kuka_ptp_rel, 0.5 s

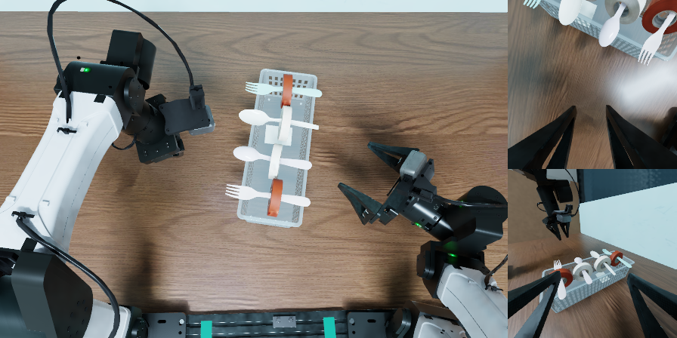R joints -12 66 9 49 -64 -5, 270 -157 193, 62 78 -5, 78 -62 -3, 92. L joints -9 97 82 -67 13 65, 329 167 167, 13 -22 -97, -96 -29 -6, 41. Camera 54 25 792, 34 0 -94, 0 -100 0

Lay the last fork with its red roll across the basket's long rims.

R: GRIP(92.1)
L: PTP_REL {A1 0.07, A2 0.02, A3 0.12, A4 -0.08, A5 -0.03, A6 0.07}
L: GRIP(42.5)
